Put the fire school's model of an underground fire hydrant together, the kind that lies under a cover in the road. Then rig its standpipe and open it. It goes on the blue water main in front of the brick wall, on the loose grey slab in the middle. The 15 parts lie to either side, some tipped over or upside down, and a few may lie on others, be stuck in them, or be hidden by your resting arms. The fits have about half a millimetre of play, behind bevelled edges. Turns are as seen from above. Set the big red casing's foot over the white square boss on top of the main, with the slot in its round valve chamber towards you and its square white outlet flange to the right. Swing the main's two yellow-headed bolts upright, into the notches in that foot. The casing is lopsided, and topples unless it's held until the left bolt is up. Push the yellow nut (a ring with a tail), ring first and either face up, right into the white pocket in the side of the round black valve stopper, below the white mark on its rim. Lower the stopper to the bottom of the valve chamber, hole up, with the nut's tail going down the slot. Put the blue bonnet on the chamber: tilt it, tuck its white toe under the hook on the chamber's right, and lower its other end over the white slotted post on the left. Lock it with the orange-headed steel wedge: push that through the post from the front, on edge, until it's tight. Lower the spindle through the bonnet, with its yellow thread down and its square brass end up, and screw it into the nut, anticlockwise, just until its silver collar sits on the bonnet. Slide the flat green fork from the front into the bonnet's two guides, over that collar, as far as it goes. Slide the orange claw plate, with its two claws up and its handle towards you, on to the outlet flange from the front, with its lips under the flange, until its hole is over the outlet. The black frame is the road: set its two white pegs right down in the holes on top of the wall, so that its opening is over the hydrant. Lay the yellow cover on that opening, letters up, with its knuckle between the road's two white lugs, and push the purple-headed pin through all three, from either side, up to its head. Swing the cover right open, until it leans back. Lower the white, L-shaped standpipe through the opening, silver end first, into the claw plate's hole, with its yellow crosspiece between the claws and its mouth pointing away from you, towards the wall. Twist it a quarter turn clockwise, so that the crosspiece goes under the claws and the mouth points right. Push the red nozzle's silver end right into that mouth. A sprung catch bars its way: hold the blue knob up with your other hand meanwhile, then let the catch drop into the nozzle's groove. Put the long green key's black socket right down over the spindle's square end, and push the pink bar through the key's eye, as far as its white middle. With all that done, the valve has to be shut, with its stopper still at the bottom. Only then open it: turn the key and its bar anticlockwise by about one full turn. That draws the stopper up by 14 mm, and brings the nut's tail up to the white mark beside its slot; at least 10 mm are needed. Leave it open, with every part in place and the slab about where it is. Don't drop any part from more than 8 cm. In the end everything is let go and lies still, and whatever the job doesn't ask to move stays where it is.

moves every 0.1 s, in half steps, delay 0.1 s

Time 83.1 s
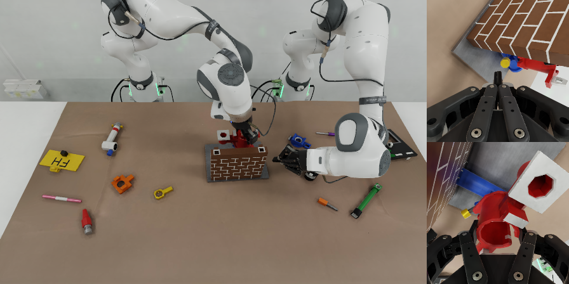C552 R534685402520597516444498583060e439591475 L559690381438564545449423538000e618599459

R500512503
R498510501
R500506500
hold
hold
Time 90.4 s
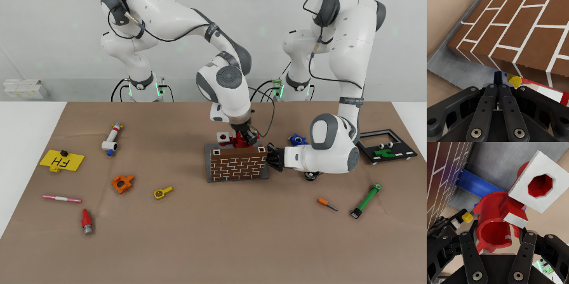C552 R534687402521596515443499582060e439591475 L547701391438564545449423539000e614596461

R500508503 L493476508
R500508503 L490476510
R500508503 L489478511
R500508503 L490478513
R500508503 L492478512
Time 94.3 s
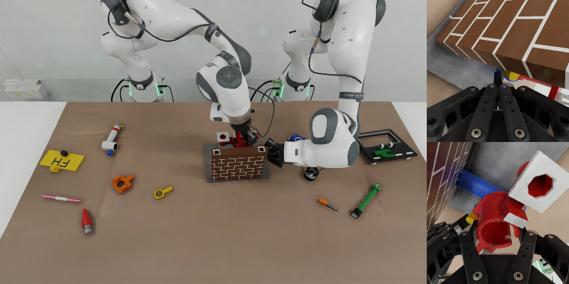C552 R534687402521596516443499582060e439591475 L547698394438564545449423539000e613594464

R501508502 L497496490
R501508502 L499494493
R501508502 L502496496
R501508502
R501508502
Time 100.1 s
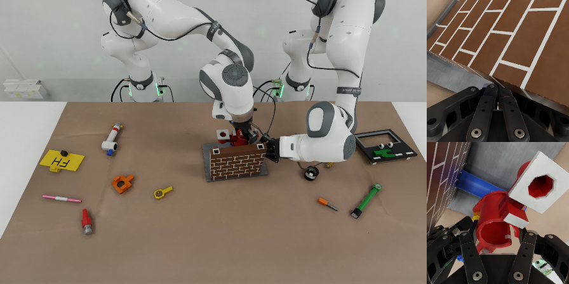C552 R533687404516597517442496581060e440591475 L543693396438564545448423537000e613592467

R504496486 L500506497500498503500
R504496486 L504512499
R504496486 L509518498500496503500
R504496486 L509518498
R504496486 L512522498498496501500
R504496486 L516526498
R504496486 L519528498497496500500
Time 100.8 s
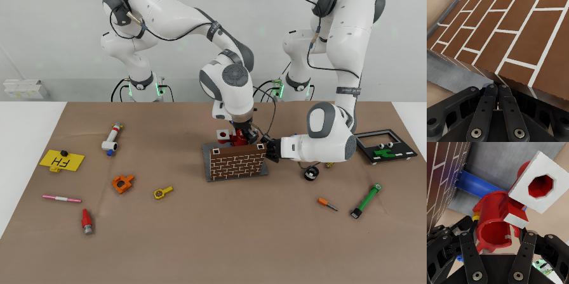C552 R533687404516597517442496581060e440591475 L543694396436563544448422534000e613591467

R504496486 L520528497
R504496486 L519522495
R504496489 L519518495
R504496489 L516514495
R504496489 L516512495
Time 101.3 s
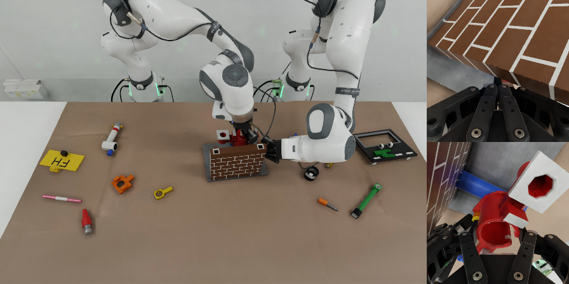C552 R533687404516597517442496581060e440592475 L543696397435563543446422533000e613591467

R504496489 L515512493
R504496489 L515512493
R504496489 L515510493
R504496489 L514508492
R503496490 L512504493
R501498494 L509502493
R499496496 L506502495
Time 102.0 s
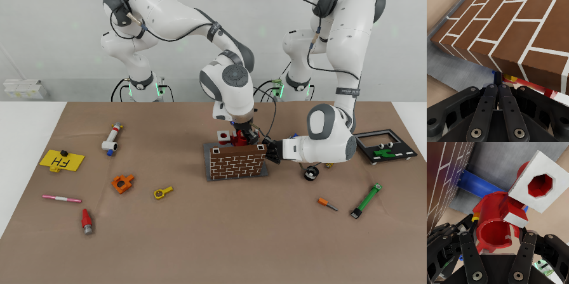C552 R534687403517597516442497582060e440592475 L545698396435563542447423534000e613591467

R499496496 L503502495
R499496496
R499496496
R499496496
R499496498
R499496498
R499496498
R496496501
R495496504500498500490
R493496508498496501490
R492496512498494501490
R488496514498492501490
R488496517500492503490
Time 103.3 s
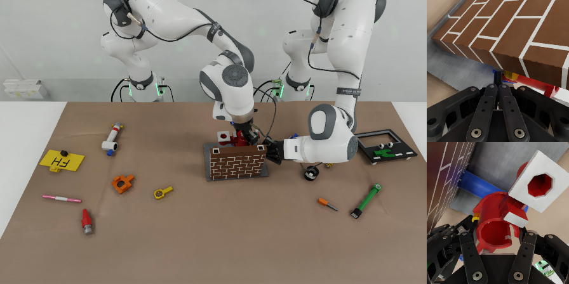C552 R534687402517597515442497582060e440592475 L545698396435563542447423535000e613591467

R488496517500492503490
R488496517500492503490
R488496517500492503490
R488496517500492503490
R488496517501492502490
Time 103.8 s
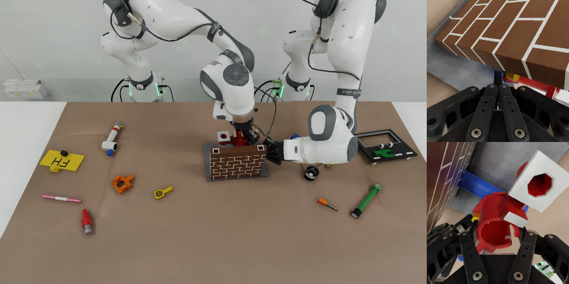C552 R534687402516598515442498581060e441592475 L545698396435563542447423535000e614592466

R488496517501494502490
R488496517501494502490
R488496517501494502490
R488496517501494502490
R488496517501494502490
R488496517501494502490
R488496517501494502490
R488496517501494502490
R488496517501494502490
R488496517501494502490
R488496517501494502490
R488496517501494502490
R488496517501494502490
R488496517501494502490
R488496517501494502490
R488496517501494502490
R488496517501494502490
R488496517501494502490
R488496517501494502490
R488496517501494502490
R488496517501494502490 L498494504
R488496517501494502490 L495490504
R488496517501494502490 L494486505
R488496517501494502490 L495482504
R488496517501494502490 L495478507
R488496517501494502490 L493474508
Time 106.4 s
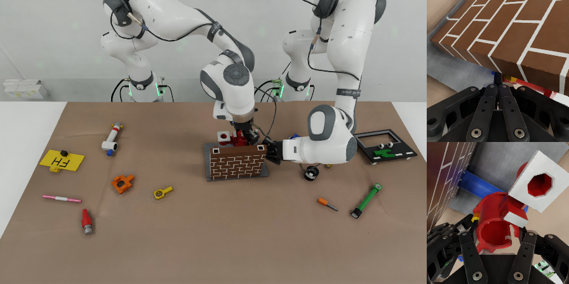C552 R534687402516598515442498581060e441592475 L544697396435563543447422534000e613592466

R488496517501494502490 L489476511
R488496517501494502490 L486478514
R488496517501494502490 L482480519
R490496516 L481482521
R491496517 L477482523
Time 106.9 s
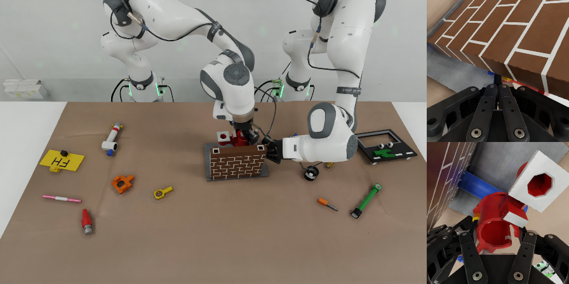C552 R534687402516598514441498580060e440592475 L544695396436564542447423535000e613591467

R492496516 L474484525
R492496516 L476484524
R496496514 L479486525
R497496512 L482488522
R500496510 L485490520
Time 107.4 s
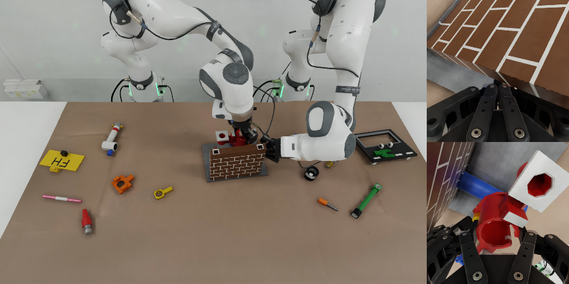C552 R532687403515598515440497580060e440591476 L542694396436564543447423535000e613591468

R502496506 L488492520
R502496506 L489492519
R504496505 L489492519
R505496503 L488494514
R506498501 L489496511
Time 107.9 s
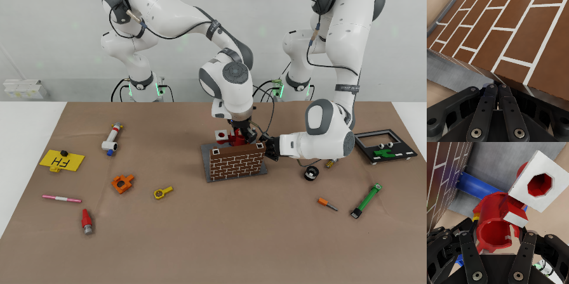C552 R532687404514598515439497579060e440590476 L542693398436564543447423535000e613590469

R507498499 L489498506
R509498498 L491502502
R508498497 L493506498
R508498497 L495508497
R508498497 L495508497
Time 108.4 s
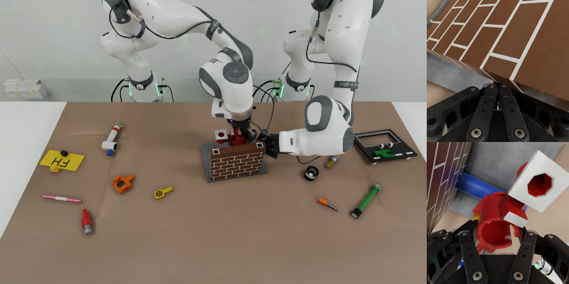C552 R532687405514598515439496579060e440590476 L541692399435564542447423535000e612588471

R508498497 L495508497
R508498497 L502500493
R508498497 L508492491
R508498497 L514484489
R509498498 L522478485
R507498499 L526470482
R507498499 L533466477
R504500499 L538464470
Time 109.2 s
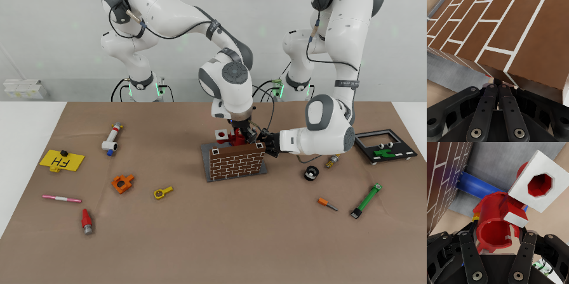C552 R532687404515598515440497580060e440590476 L542690400435563543447423535000e612588471

R504500499 L541462468
R504500499 L541482465
L541502465500496500500
L541518465
L541528465500496500500
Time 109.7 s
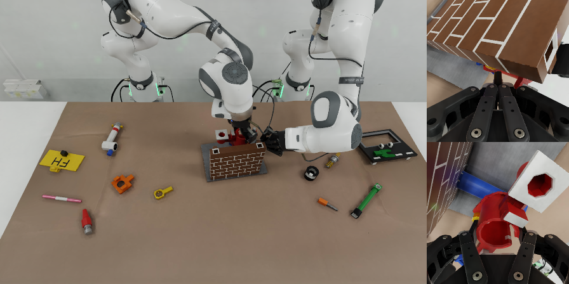C552 R532687405515598516440497580060e440590476 L545687398435564542447423534000e613587473

L541538465501496502500
L541546465501496502500
L540552463498496501500
L539554462497496502500
L530546466
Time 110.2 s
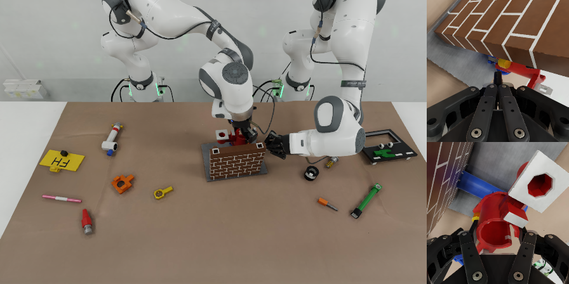C552 R533687404515598516440497580060e440591476 L548692397434563541445423531000e614588471

L522536473
L511532479
L502532483495502504500
L496532485495502504500
L493532485495502504500
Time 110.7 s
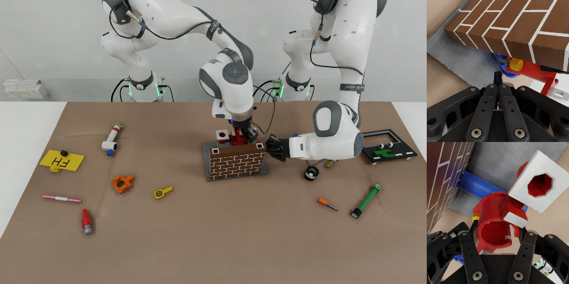C552 R533687404515598515440497580060e440591476 L549696397434563541444423530000e614589469

L494532482494502505500
L495530481494502505500
L497528480494502505500
L499528480494502505500
L499526480494502505500
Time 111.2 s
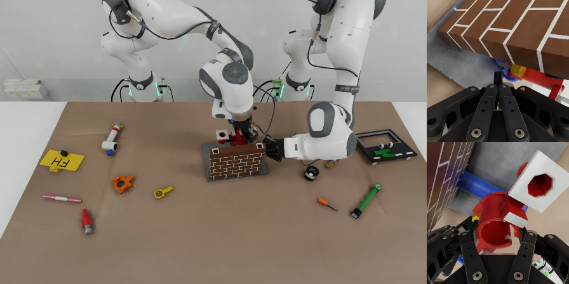C552 R533687404515598515440497580060e440591476 L546699399434563541444423530000e613590469

L503522478494502505500
L506518475494502505500
L508516471494502505500
L508514471494502505500
L507512474
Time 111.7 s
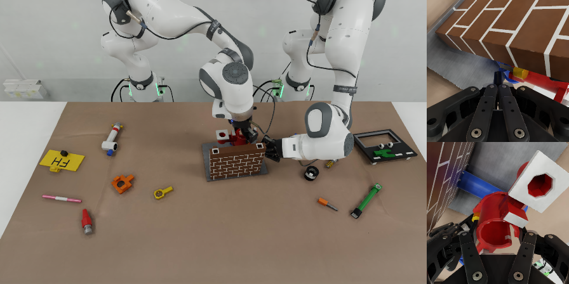C552 R533687404515598515440497580060e440591476 L545701400434564540444423531000e613590468

L507508477
L505502481
L504498489
L502496496
L500494503
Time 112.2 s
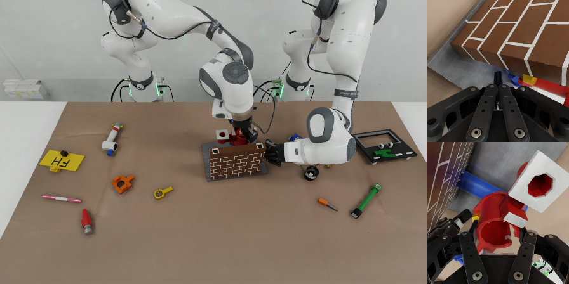C552 R533687404515598516440497580060e440591476 L546703396433563539446422532000e614592466

L501494507
L501496507
L501496507
L502498506
L504498505
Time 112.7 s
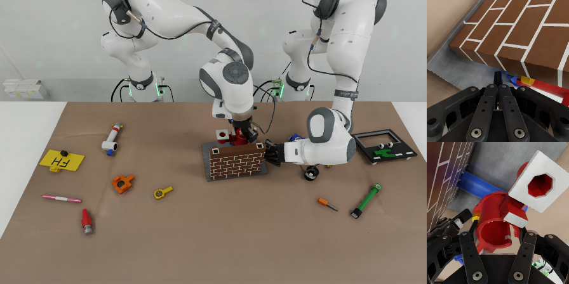C552 R533687404515598516440497580060e440591476 L545702396432562539446422532000e614592466

L505498503
L505500503
L502500503
L502500503
L502500503
L502500503
L502500503
L502500503
L502500503
L502500503
L502502503
L502504503
L500498503
L497492505
L497488505
L497486505
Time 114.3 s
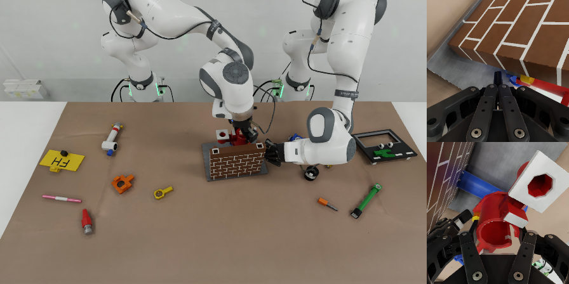C552 R533687404515598516440497580060e440591476 L545702396433563540447422533000e614592466

L497486505
L498486507
L496486508
L495484509
L493484511
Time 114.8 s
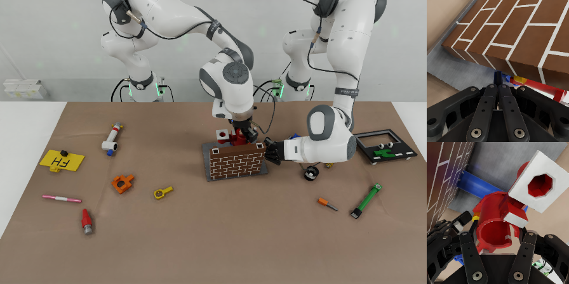C552 R533687404515598516440497580060e440591476 L545700396433563540447422533000e614591467

L492484512
L493482511
L493482511
L492480509
L490480510
